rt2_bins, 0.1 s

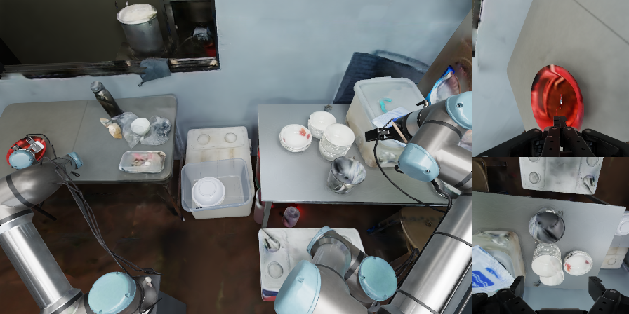R 372 -452 423, 48 1 -88, -3 100 0, 87. L 671 1053 31, 54 57 -62, -37 -50 -78, 3. Camera -119 20 1069, 57 -1 -82, -5 -100 -2

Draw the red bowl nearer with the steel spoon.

0 128 128 128 128 128 128 1 133 130 121 137 121 132 254
